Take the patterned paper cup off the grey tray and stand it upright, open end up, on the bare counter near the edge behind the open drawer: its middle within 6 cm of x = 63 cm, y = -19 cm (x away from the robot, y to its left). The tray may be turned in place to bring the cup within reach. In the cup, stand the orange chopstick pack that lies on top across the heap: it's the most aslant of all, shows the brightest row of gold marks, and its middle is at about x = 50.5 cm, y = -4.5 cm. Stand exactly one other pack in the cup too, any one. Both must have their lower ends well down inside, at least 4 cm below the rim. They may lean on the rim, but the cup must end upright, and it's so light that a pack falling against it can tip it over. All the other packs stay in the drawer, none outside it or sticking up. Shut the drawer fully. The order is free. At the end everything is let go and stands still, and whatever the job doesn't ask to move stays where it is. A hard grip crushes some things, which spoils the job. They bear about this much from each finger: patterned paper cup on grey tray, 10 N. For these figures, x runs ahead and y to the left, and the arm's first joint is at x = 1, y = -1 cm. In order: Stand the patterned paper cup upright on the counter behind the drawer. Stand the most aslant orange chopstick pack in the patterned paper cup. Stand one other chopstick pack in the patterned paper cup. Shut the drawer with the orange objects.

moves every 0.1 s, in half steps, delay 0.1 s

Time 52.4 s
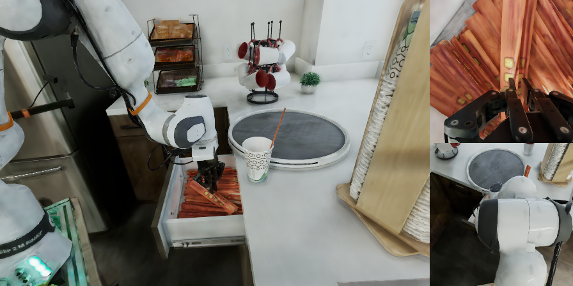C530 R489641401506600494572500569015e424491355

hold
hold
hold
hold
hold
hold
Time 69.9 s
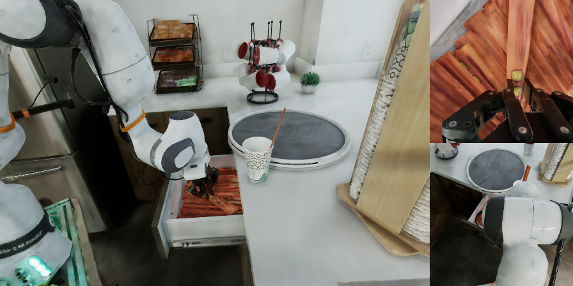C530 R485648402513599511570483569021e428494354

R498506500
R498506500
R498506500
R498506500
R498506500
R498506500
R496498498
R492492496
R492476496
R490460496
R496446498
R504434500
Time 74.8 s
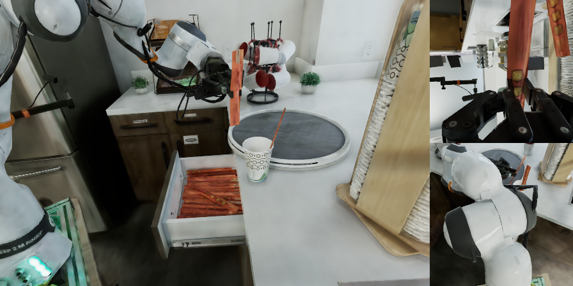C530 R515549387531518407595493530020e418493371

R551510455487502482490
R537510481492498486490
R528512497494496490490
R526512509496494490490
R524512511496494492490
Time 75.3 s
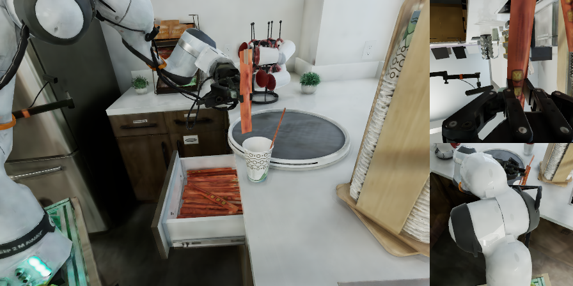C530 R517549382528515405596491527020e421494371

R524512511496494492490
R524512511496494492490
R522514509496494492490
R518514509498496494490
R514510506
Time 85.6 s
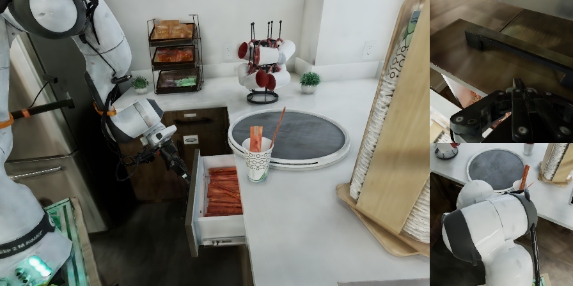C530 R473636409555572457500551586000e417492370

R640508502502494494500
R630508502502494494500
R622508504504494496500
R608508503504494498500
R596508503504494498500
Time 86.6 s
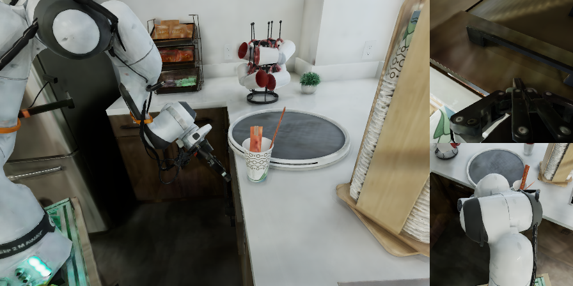C530 R506635409563566458502552585000e428500370

R538510503506496504500
R538510503504496504500e510510498
R538510503504496504500
R540508503504496504500
R538504501504496504500
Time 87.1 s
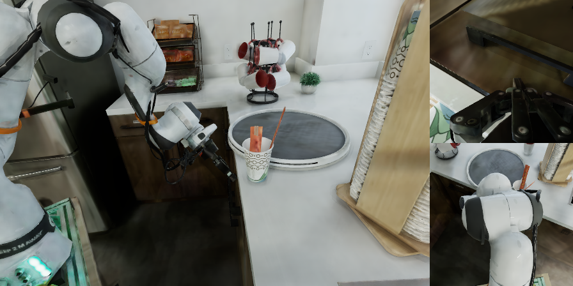C530 R510636409563566459501552585000e429501370

R534504501504498504500
R534504501506498504500
R512496496506498504500
R492488494506498504500
R458480493506498504500
R422472492508498504500
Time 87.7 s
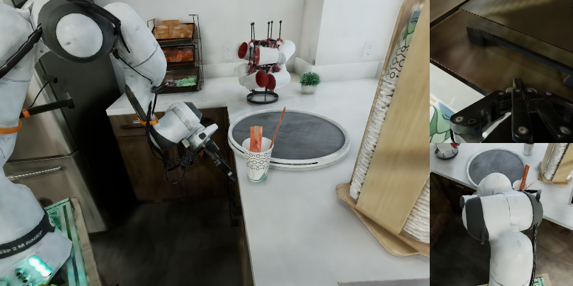C530 R510635409563566459500552585000e428500369

R388454487518498505540
R362436482528500505540
R355414468540502507540
R353398454548504507540
R368398446548506507540
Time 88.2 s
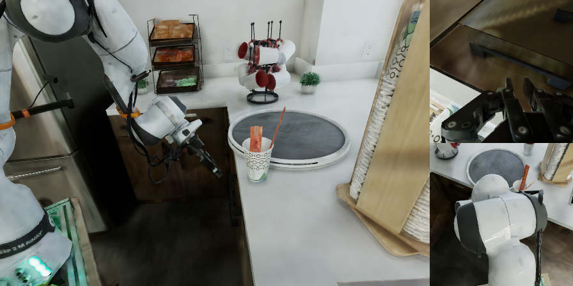C530 R491626410562574473497536593037e414488363

R380404440544506507540
R399426451534506507540
R415444464528506505538
R437466474518506505528
R454482483514506504519
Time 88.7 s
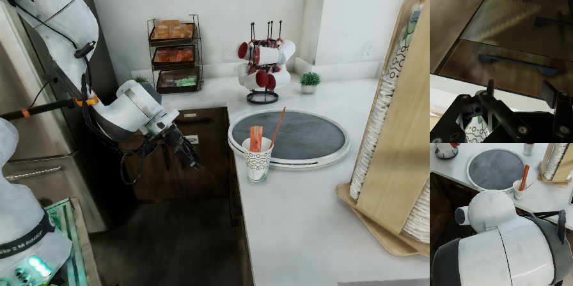C530 R479615405561578484497522598079e397477354

R468492487510504504510
R476498491508504504500
R478498491508504504500
R478498493508504504500
R482496493506504504500
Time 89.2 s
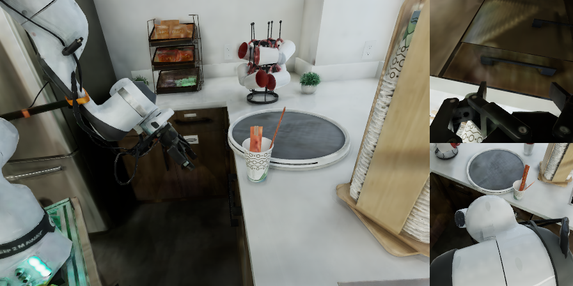C530 R477614404560579485498520598089e393476353

R488496494
R494496496
hold
hold
hold
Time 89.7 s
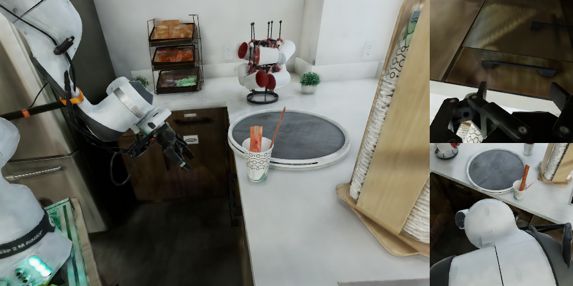C530 R475613403559580486500518598089e391475352

hold
hold
hold
hold
hold
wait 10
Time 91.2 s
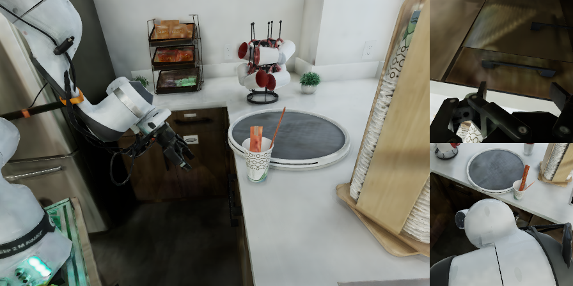C530 R475614403559580486499518598089e391475352

hold
hold
hold
hold
hold
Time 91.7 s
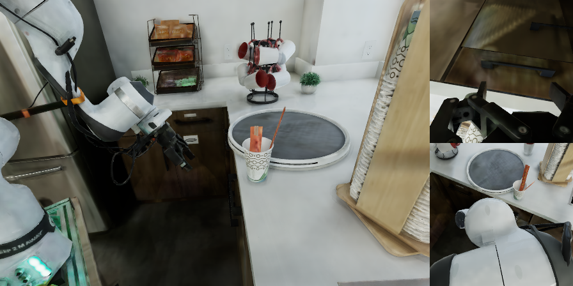C530 R475614403559580486499518598089e391475352

hold
hold
hold
hold
hold
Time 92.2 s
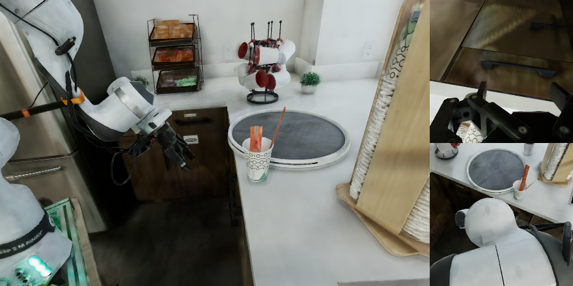C530 R475614403559580486499518598089e391475352

done
